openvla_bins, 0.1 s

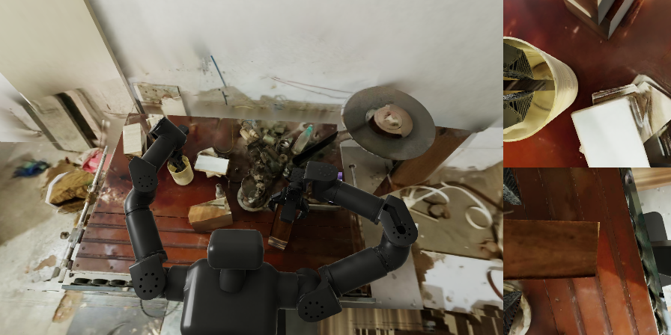R 139 202 1127, -7 62 78, -95 -27 14, 95. L -363 3 1373, 1 48 88, 88 41 -24, 13. Camera 1307, 1 -49 -87

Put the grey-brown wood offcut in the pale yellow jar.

128 128 128 128 128 128 255 128 128 129 128 128 128 0
